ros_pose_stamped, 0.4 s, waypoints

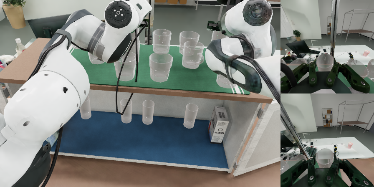R 711 -277 565, 89 -5 -46, -6 -100 0, 60. L 719 78 567, 91 -4 -41, -4 -100 0, 60. Camera -177 1 903, 79 3 -61, 6 -100 2
right_pose: {position: {x: 0.7110, y: -0.2774, z: 0.5655}, orientation: {x: 0.853, y: -0.024, z: 0.521, w: 0.015}}
right_gripper: {position: 0.0604}
left_pose: {position: {x: 0.7186, y: 0.0779, z: 0.5675}, orientation: {x: 0.841, y: -0.016, z: 0.541, w: 0.012}}
left_gripper: {position: 0.0604}

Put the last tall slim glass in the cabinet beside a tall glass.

right_pose: {position: {x: 0.6911, y: -0.2733, z: 0.6692}, orientation: {x: 0.853, y: -0.023, z: 0.521, w: 0.014}}
right_gripper: {position: 0.0200}
left_pose: {position: {x: 0.6959, y: 0.0774, z: 0.6745}, orientation: {x: 0.841, y: -0.017, z: 0.541, w: 0.012}}
left_gripper: {position: 0.0206}
